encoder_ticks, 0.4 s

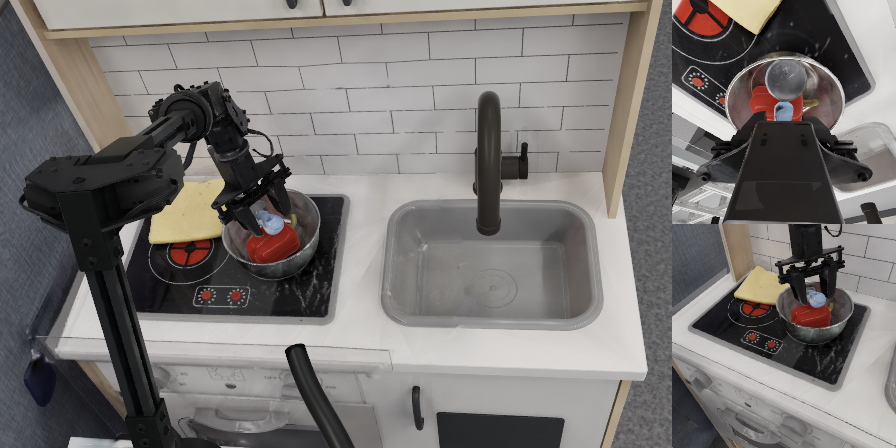R joints 6 25 5 -10 71 -42, 341 3 136, -15 -22 -96, 78 -63 1, 37. Camera -195 -258 794, 61 20 -76, 15 -98 -15
2117,2332,2104,1937,2856,1574,37

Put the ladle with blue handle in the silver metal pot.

2123,2253,2138,1966,2876,1563,38
